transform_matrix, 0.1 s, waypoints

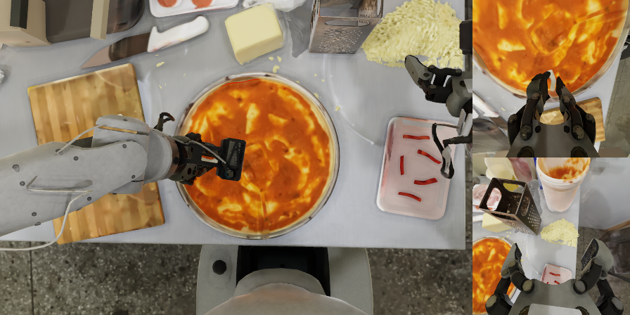R 456 -237 224, 80 13 -58, 14 -99 -3, 121. L 292 153 74, -4 -34 -94, -99 15 -1, 10. Camera 302 11 833, -1 11 -99, 0 -99 -11
right matrix: 0.579 0.141 0.803 0.456 0.061 -0.990 0.130 -0.237 0.813 -0.026 -0.581 0.224; gripper: 0.121
left matrix: -0.140 -0.989 -0.043 0.292 -0.928 0.146 -0.343 0.153 0.346 -0.008 -0.938 0.074; gripper: 0.010

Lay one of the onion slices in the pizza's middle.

left matrix: -0.202 -0.977 -0.071 0.289 -0.915 0.214 -0.341 0.133 0.348 -0.004 -0.937 0.073; gripper: 0.000
